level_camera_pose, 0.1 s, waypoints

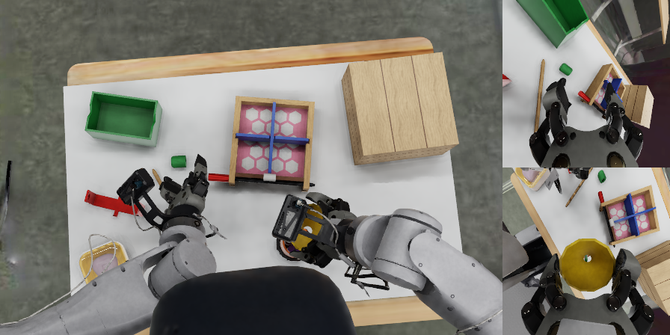R 91 1134 90, -54 82 19, 37 3 93, 97. L -120 1238 202, -3 62 78, 62 -60 50, 67. Camera 1345, 0 99 17, 100 0 0
R523784272446582519537503593097 L470810301497562578562440550067

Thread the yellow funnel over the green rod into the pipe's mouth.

R524784271449584521535498594083 L469812303493575566549445568067
